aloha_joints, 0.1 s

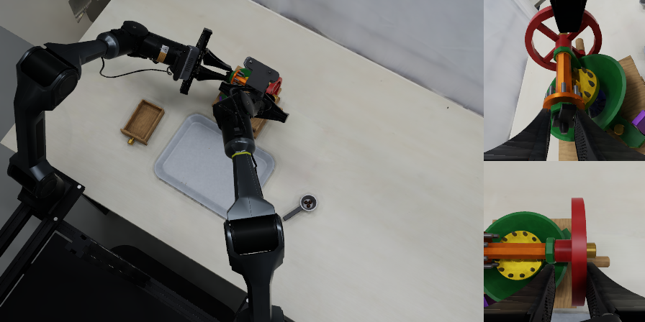R joints 41 114 -94 -27 50 51, 431 -33 183, 56 3 -83, 5 -100 0, 23. L joints -5 119 -72 94 -56 -12, 448 86 161, 35 -86 -38, -76 -2 -64, 20. Camera -31 -272 1307, 26 17 -95, 54 -84 0
[-0.087, 2.080, -1.253, 1.633, -0.983, -0.208, 0.20, 0.716, 1.981, -1.639, -0.469, 0.867, 0.890, 0.23]

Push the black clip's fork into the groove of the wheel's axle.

[-0.063, 2.055, -1.230, 1.652, -1.001, -0.211, 0.20, 0.714, 1.956, -1.637, -0.452, 0.902, 0.874, 0.24]
